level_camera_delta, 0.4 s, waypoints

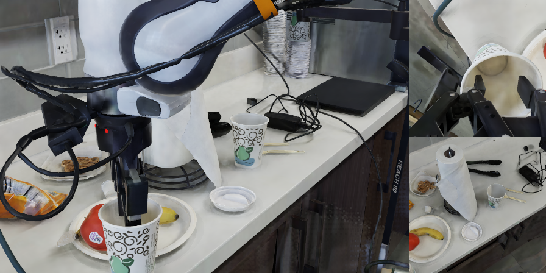R -107 371 633, -1 100 2, -34 -2 94, 48. Camera 499, 0 36 93, 100 0 0

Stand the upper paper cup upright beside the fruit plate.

R494521500498502500501
